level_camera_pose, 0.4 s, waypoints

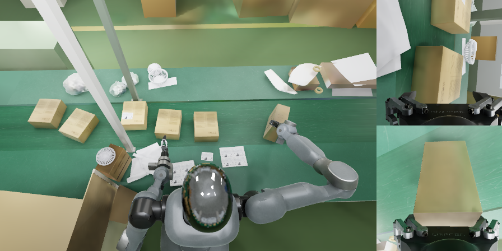R 618 1170 675, 27 74 62, -92 -1 40, 88. L -153 1198 555, -4 44 90, -6 -90 44, 102. Camera 1336, 0 87 49, 100 0 0
R654793419527574562408499540088 L462800389496544590494410544102

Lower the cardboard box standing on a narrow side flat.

R654792419534572561408513536048 L462799389496544590494410544102
